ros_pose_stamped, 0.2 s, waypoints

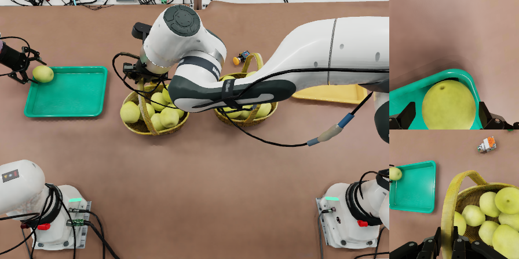R 363 198 278, 19 44 -88, 5 -90 -44, 20. L 551 702 42, 1 -42 -91, 93 -32 16, 89. Camera -53 20 938, 35 1 -94, -1 -100 -1
right_pose: {position: {x: 0.3629, y: 0.1984, z: 0.2777}, orientation: {x: -0.969, y: -0.005, z: -0.097, w: 0.226}}
right_gripper: {position: 0.0204}
left_pose: {position: {x: 0.5509, y: 0.7020, z: 0.0420}, orientation: {x: 0.806, y: 0.553, z: -0.115, w: 0.180}}
left_gripper: {position: 0.0886}

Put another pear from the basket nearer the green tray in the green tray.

right_pose: {position: {x: 0.3609, y: 0.1957, z: 0.2708}, orientation: {x: -0.971, y: -0.007, z: -0.095, w: 0.220}}
right_gripper: {position: 0.0000}
left_pose: {position: {x: 0.5484, y: 0.7089, z: 0.0598}, orientation: {x: 0.806, y: 0.551, z: -0.117, w: 0.179}}
left_gripper: {position: 0.0887}
